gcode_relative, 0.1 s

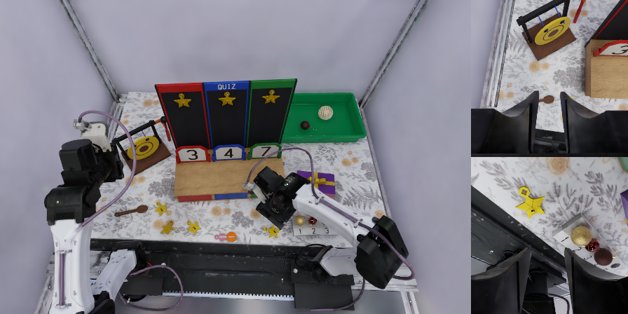R 148 -169 101, 9 4 -99, 79 -62 5, 44. L 226 338 304, 81 12 -58, 14 -99 -1, 28. Camera -148 -20 999, 51 1 -86, 4 -100 1

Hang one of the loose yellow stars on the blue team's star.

T1 G91 G1 X-2.9 Y1.5 Z-5.2 A0.0 B0.4 C4.0 S45.0
T2 G91 G1 X0.0 Y0.0 Z0.0 A0.0 B0.0 C0.0 S28.4
